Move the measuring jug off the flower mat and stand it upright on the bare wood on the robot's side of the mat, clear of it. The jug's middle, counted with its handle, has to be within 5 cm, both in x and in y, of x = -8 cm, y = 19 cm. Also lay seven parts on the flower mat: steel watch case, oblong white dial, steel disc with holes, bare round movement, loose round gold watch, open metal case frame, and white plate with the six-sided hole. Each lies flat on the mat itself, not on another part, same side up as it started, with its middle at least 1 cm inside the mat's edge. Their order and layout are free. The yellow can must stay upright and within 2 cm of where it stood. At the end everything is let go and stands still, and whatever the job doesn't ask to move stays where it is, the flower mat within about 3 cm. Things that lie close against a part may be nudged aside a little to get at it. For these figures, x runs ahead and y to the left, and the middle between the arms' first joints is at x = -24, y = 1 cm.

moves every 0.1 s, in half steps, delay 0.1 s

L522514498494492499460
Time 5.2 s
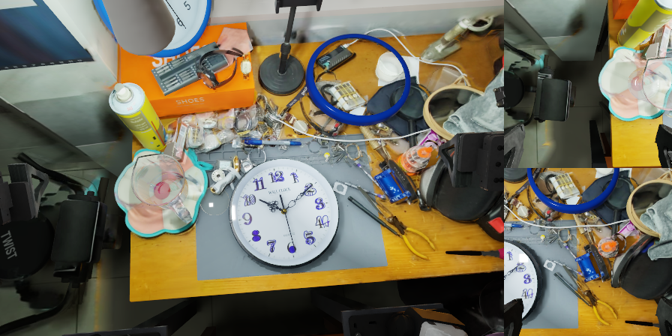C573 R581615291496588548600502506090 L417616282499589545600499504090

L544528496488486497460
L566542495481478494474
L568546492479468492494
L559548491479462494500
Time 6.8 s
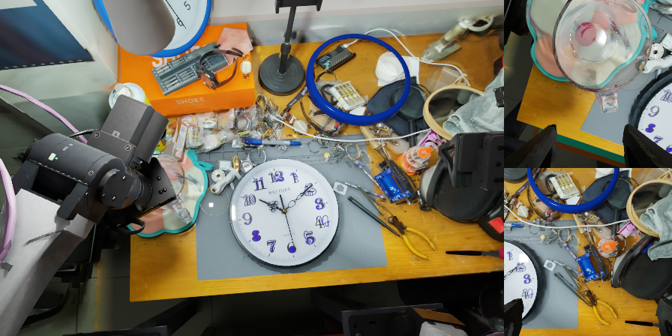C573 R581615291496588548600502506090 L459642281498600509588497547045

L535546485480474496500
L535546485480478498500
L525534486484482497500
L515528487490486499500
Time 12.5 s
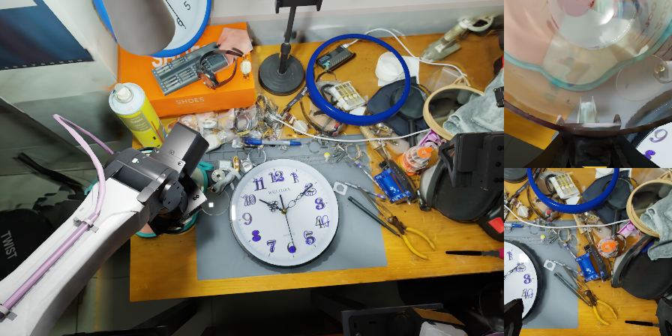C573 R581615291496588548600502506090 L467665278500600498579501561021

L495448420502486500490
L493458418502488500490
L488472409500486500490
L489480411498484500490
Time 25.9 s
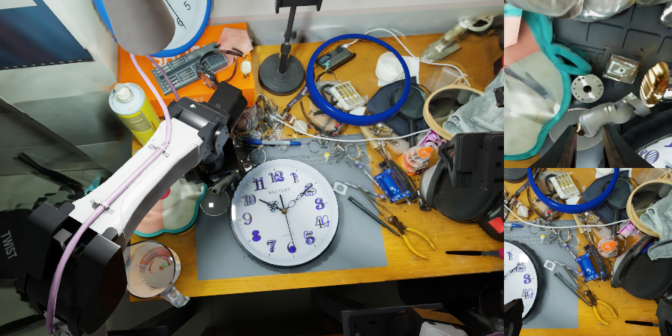C573 R581615291496588548600502506090 L481675300498600499598502520016

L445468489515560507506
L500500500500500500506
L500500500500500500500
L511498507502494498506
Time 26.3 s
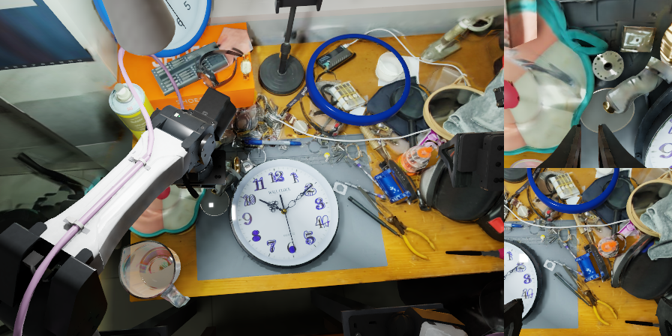C573 R581615291496588548600502506090 L477672297496600499600504501011

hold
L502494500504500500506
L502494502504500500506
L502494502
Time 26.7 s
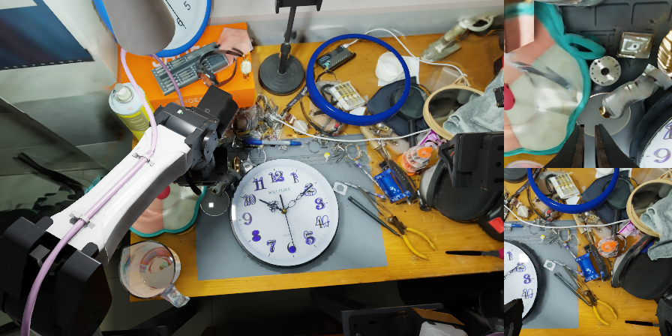C573 R581615291496588548600502506090 L477673297496600498600504502006

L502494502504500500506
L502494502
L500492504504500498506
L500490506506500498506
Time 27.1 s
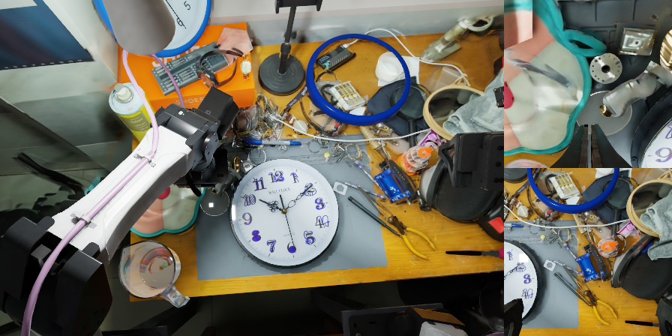C573 R581615291496588548600502506090 L477674296496600497600504502001

L503490508
L501492508504500498506
L500498506
hold
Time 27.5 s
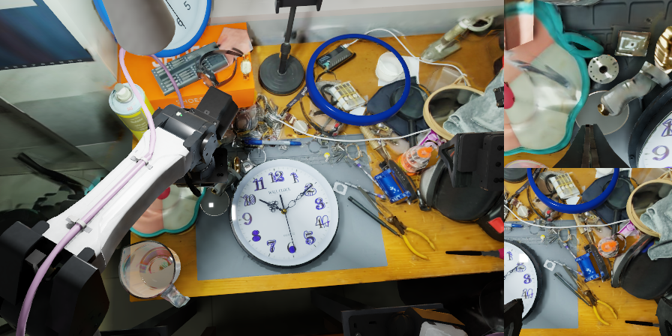C573 R581615291496588548600502506090 L477672296497600499600503502000

hold
L500498502500516500500
L500494502502532500500
L500492502502546498500
L500490502502552498500
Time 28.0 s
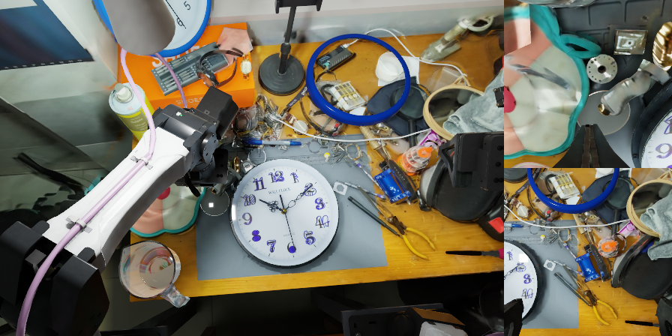C573 R581615291496588548600502506090 L477672297497600500600503494000

L500488502502556498500
L500490500502560496500
L500490500502560496500
L502490500502560496500
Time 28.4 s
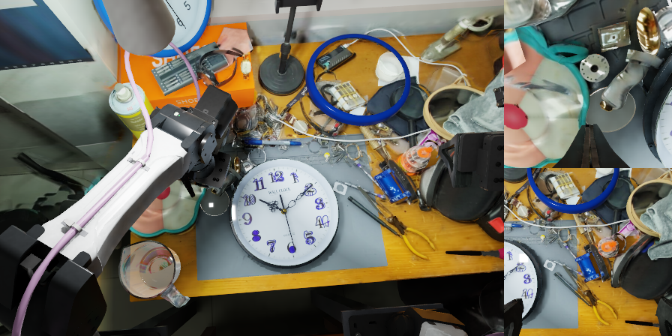C573 R581615291496588548600502506090 L478671297498600501595502468000

L500492502500560496500
L498494502500560496500
L498496504500560494537
L500494506500560494537
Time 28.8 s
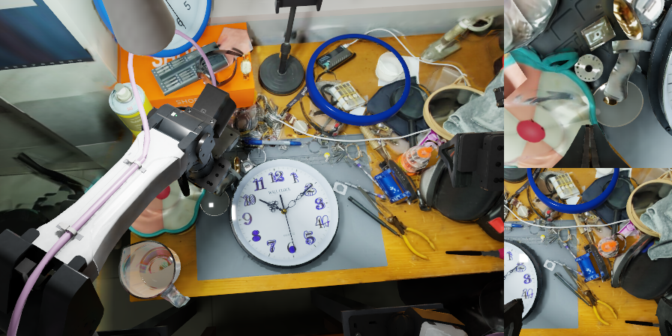C573 R581615291496588548600502506090 L478670297499600502582502443007

L502492506500560494522
L504492506499560492500
L505490508501560492500
L505490512501560492500
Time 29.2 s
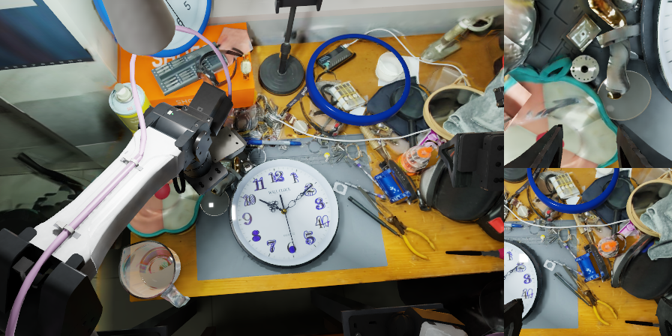C573 R581615291496588548600502506090 L477670297500600502563501422036

L507490513501560492500
L509490513501560490500
L507494511499560492500
L505500508497560492500
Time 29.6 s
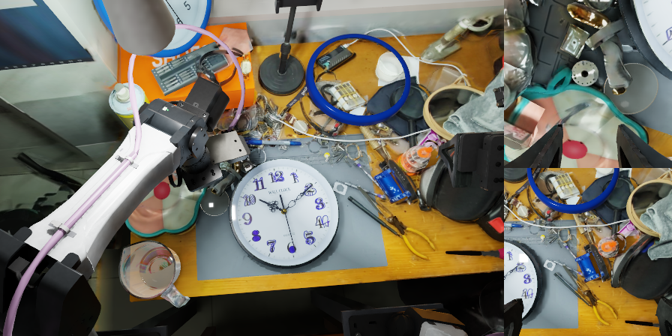C573 R581615291496588548600502506090 L477668298503600503538502408036

L504502506497560492500
L506506501496560494500
L506510500494562495500
L506510500494562495500
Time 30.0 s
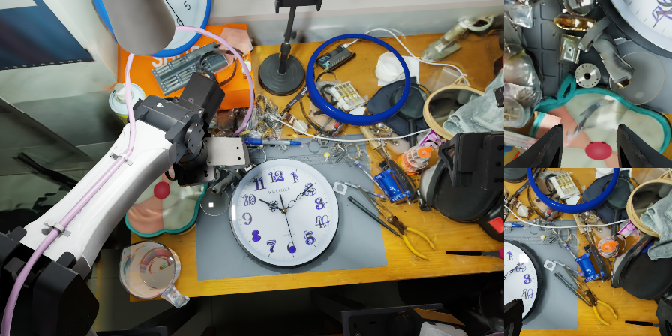C573 R581615291496588548600502506090 L477667300505600504511503401036

L506516500494560495500
L504520498492560495500
L506536501492548495500
L508546505490534495500
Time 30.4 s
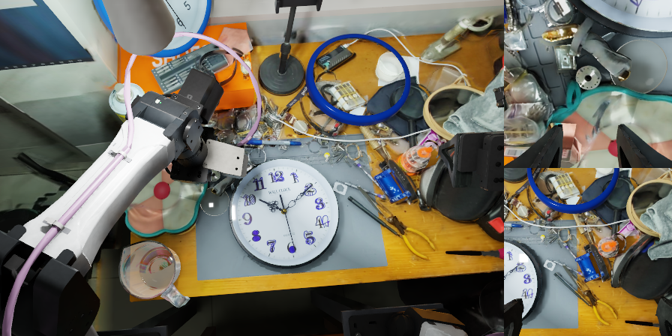C573 R581615291496588548600502506090 L477667300507600503483504402036

L509550507492520497500
L511548507492512495500
L511540507494506495500
L508538503494504495500
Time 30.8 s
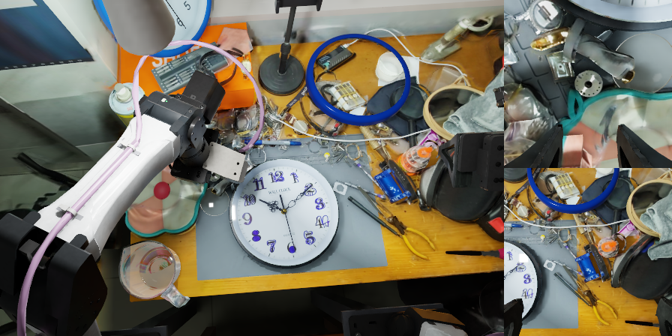C573 R581615291496588548600502506090 L478671301506600501472503404036

L508542499494502495500
L506544496492502497500
L505548492490500497500
L505546492490500497500
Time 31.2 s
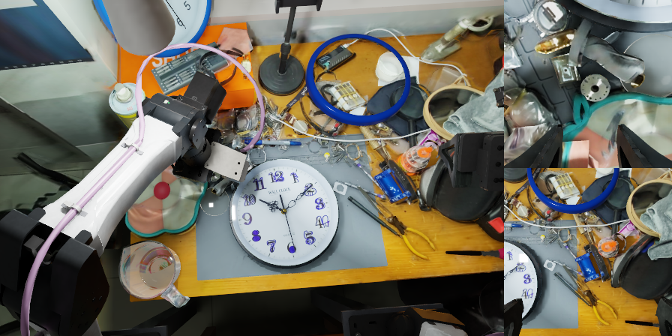C573 R581615291496588548600502506090 L478673302507600502471504404036

L505540492490500497500
L505534490490500497500
L505530490490500497500
L503528490490500497500
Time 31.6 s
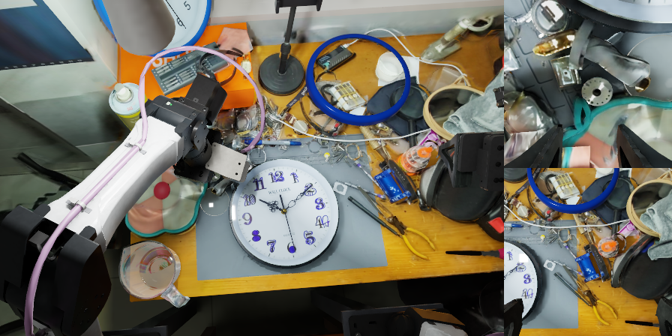C573 R581615291496588548600502506090 L478675303507600503471505404036

L503528488488500497500
L503528488488500497500
L503526488490500497500
L501514492494500499500
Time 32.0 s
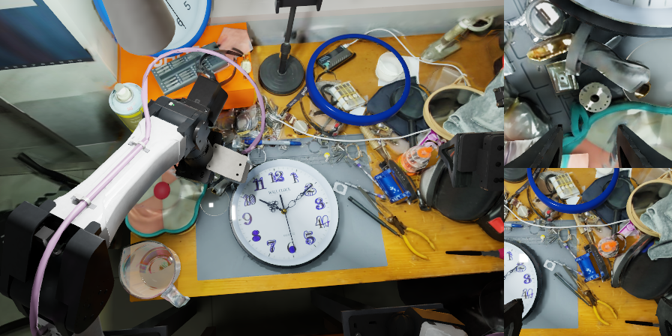C573 R581615291496588548600502506090 L479678302508600500471502404036

L500504496
hold
hold
hold
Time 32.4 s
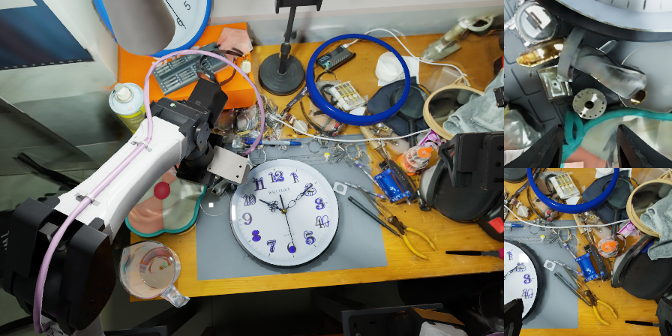C573 R581615291496588548600502506090 L479679301509600498471500404036

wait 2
L500512502
L500524504
L500522504
L500526502
L502522502498500500500
L502518502
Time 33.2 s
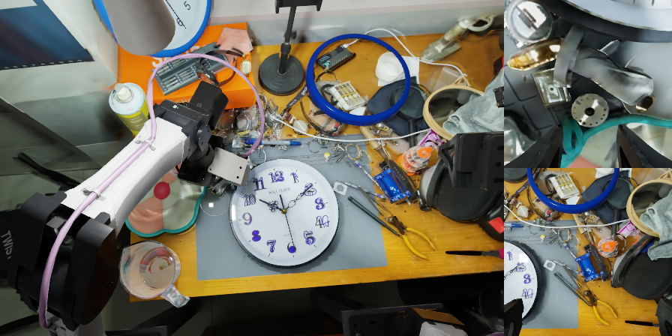C573 R581615291496588548600502506090 L479682301508600497471500404036

L502516502
L502514504
L504512504
L502516502
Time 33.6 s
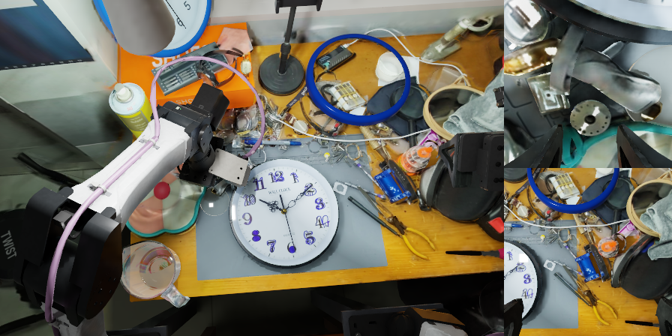C573 R581615291496588548600502506090 L479685302508600496471499404036

L502518500
L502518498
L504514500
L502508500
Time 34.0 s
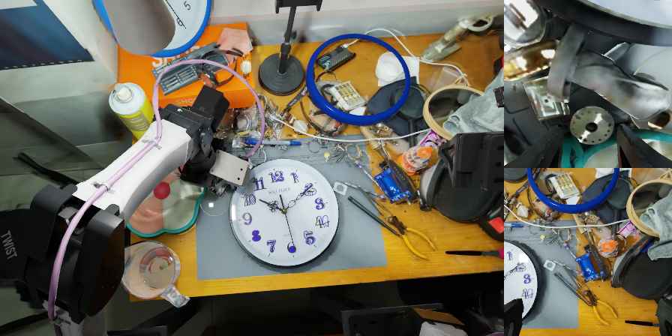C573 R581615291496588548600502506090 L479687302508600496471499404036

L504504500
hold
L502502498500500500495
L502502498500500500495
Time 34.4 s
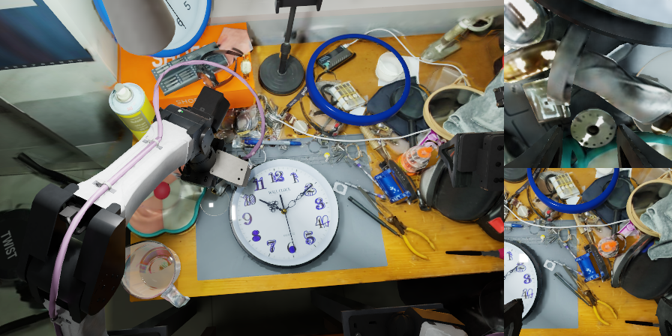C573 R581615291496588548600502506090 L479687302508600497471499404036

L502502498500500500491
L502502498500500500491
L502500498500500500491
L502500500500500500491
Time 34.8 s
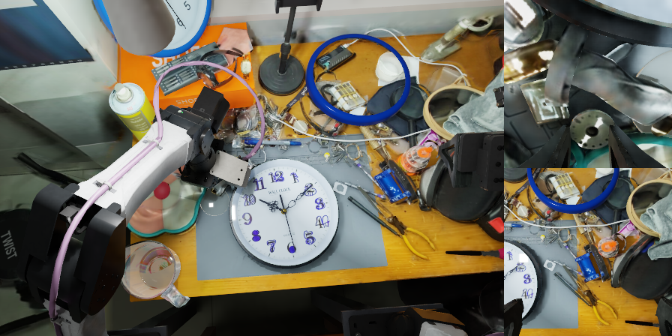C573 R581615291496588548600502506090 L479688302508600497471499404024

L502500500500500500491
L500498500500500500491
L500500500500500500495
L500500500500500500495
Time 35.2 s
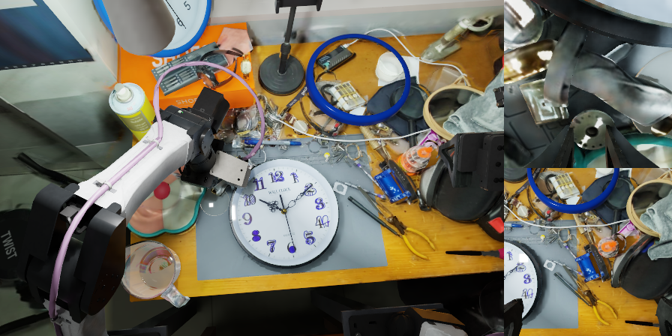C573 R581615291496588548600502506090 L479688302508600496471499404021

L502498500500500500495
L500500500500500500506
L500500500
hold
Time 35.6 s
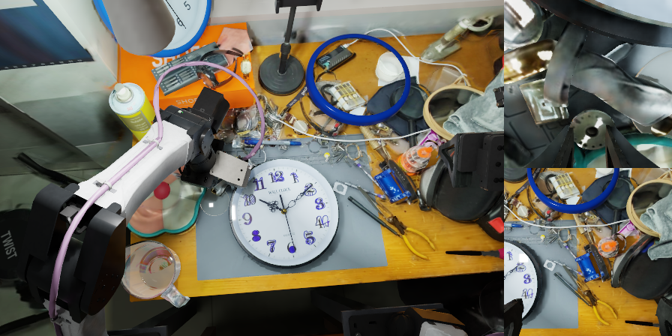C573 R581615291496588548600502506090 L479688302508600496471499404021

L500486500
L498472500
L496460502
L496446502
L499428506504494498500
L498416504508488497500
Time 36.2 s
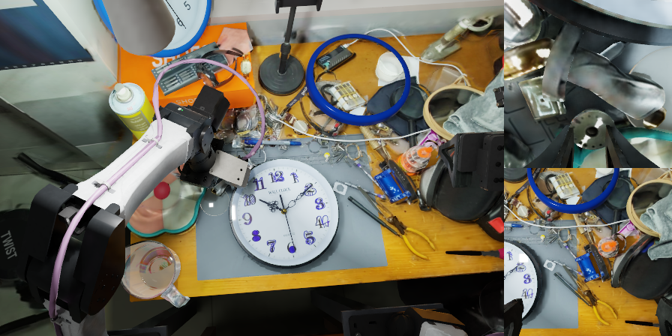C573 R581615291496588548600502506090 L479686301507600495471497404021

L486400503512478495500
L474386502516468495500
L446410500516464495500
L419446495514462495500
